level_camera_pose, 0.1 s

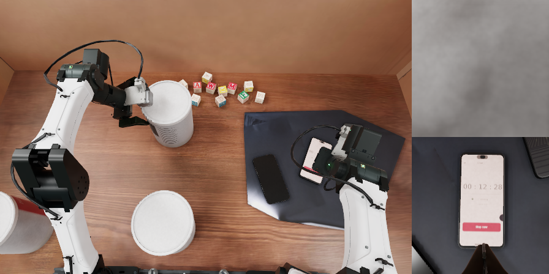R 343 708 239, 20 88 43, 90 0 -43, 0. L -194 698 412, 60 79 14, 3 15 -99, 96. Camera 856, -1 91 41, 100 1 0
R586677310520588543590500457000 L452674353560579514503515401096

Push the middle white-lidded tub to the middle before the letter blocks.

L465675352567574507499511401095
